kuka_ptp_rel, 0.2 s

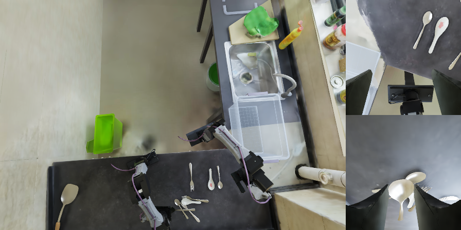R joints 2 104 77 -63 -1 114, 342 -182 64, -1 2 -100, -92 38 2, 36. L joints 12 86 110 -87 5 9, 278 280 296, 47 0 -88, 3 -100 1, 87. Camera -5 -1 1348, -16 7 -99, 41 91 0

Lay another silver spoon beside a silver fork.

R: PTP_REL {A1 0.63, A2 -0.09, A3 -0.26, A4 0.28, A5 0.02, A6 -2.09}
R: GRIP(0.0)
